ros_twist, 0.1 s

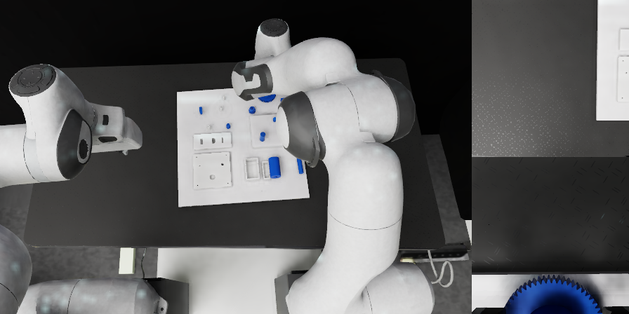R 634 -151 33, 0 0 -100, 3 -100 0, 52. L 324 254 304, -3 -2 -100, 4 -100 2, 77. Camera 15 -39 1057, 35 0 -94, -4 -100 -1

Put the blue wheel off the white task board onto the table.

right_twist: {linear: {x: -0.003, y: -0.001, z: -0.018}, angular: {x: 0.00, y: 0.00, z: 0.00}}
right_gripper: {position: 0.052}
left_twist: {linear: {x: 0.000, y: 0.000, z: 0.000}, angular: {x: 0.00, y: 0.00, z: 0.00}}
left_gripper: {position: 0.078}
